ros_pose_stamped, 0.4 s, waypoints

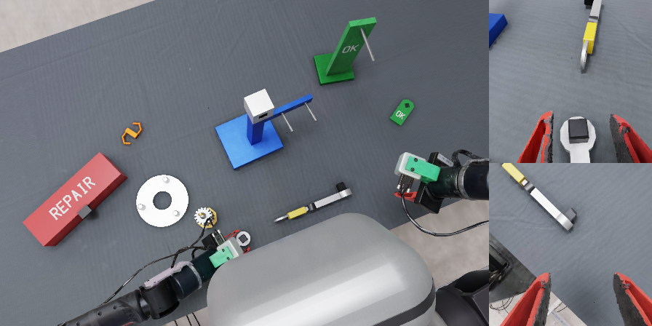R 183 -318 204, 28 26 -93, 69 -73 0, 41. L 207 41 64, 16 -84 -51, -99 -16 -3, 39. Camera 204 34 919, 21 -9 -97, -39 -92 0
right_pose: {position: {x: 0.1828, y: -0.3184, z: 0.2043}, orientation: {x: -0.912, y: -0.362, z: -0.180, w: 0.069}}
right_gripper: {position: 0.0414}
left_pose: {position: {x: 0.2071, y: 0.0413, z: 0.0638}, orientation: {x: 0.659, y: -0.568, z: 0.385, w: 0.308}}
left_gripper: {position: 0.0393}

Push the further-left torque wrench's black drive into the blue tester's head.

right_pose: {position: {x: 0.1830, y: -0.3184, z: 0.2046}, orientation: {x: -0.912, y: -0.362, z: -0.180, w: 0.069}}
right_gripper: {position: 0.0417}
left_pose: {position: {x: 0.1815, y: 0.1520, z: 0.0384}, orientation: {x: 0.691, y: -0.526, z: 0.393, w: 0.302}}
left_gripper: {position: 0.0403}
